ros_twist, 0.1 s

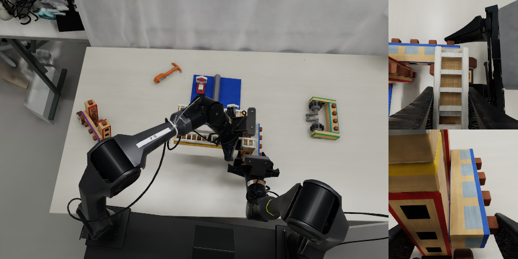R 266 -143 75, 87 2 -48, 2 -100 -1, 74. L 271 -86 173, 0 -50 -86, -100 -1 0, 31. Camera -38 35 950, 39 3 -92, 11 -99 2

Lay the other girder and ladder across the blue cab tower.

right_twist: {linear: {x: 0.000, y: 0.000, z: 0.000}, angular: {x: 0.00, y: 0.00, z: 0.00}}
right_gripper: {position: 0.034}
left_twist: {linear: {x: 0.012, y: -0.024, z: 0.087}, angular: {x: -0.20, y: -0.14, z: 0.00}}
left_gripper: {position: 0.000}
